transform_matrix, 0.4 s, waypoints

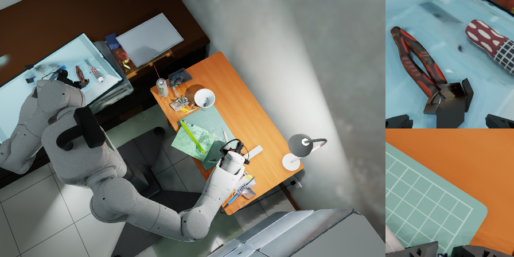R 530 -222 14, 40 25 -88, 53 -85 0, 18. L 12 502 90, 39 46 -80, 77 -64 0, 46. Camera 193 -372 1393, 15 26 -95, 86 -51 0
right matrix: 0.749 0.525 0.403 0.530 0.461 -0.851 0.252 -0.222 0.475 -0.003 -0.880 0.014; gripper: 0.018
left matrix: 0.512 0.766 0.389 0.012 0.610 -0.643 0.464 0.502 0.605 0.000 -0.796 0.090; gripper: 0.046

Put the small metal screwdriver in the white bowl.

right matrix: 0.752 0.526 0.397 0.530 0.463 -0.851 0.249 -0.222 0.468 -0.003 -0.884 0.014; gripper: 0.000
left matrix: 0.517 0.763 0.388 0.011 0.607 -0.646 0.463 0.503 0.604 -0.004 -0.797 0.090
